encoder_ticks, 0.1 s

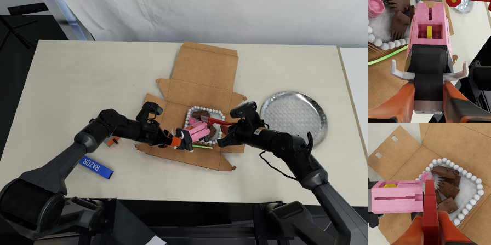R joints 13 68 -41 38 35 -30, 253 -124 196, 46 52 -72, 51 -82 -27, 12. L joints -23 87 -47 -65 57 45, 221 38 157, -1 -78 -63, -42 -57 71, 28. Camera -5 -2 885, 37 1 -93, 2 -100 0
2197,2823,1580,2482,2448,1703,12,1790,3038,1518,1308,2691,2556,28

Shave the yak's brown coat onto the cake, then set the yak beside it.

2117,2849,1588,2557,2486,1573,0,1790,3038,1518,1308,2691,2556,0
